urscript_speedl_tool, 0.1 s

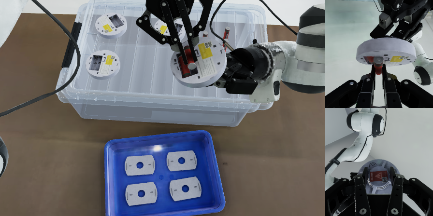R 64 456 336, -77 -44 -46, 56 -12 -82, 45. L 41 401 331, 32 64 -70, 95 -28 17, 13. Camera 910, -1 87 50, 100 1 0

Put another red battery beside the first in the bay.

speedl(in_tool([0.000, 0.000, 0.000, 0.00, 0.00, 0.00]), a=5) # right
rq_move(240) # right
speedl(in_tool([0.000, 0.000, 0.000, -0.01, -0.01, 0.02]), a=5) # left
rq_move(179) # left
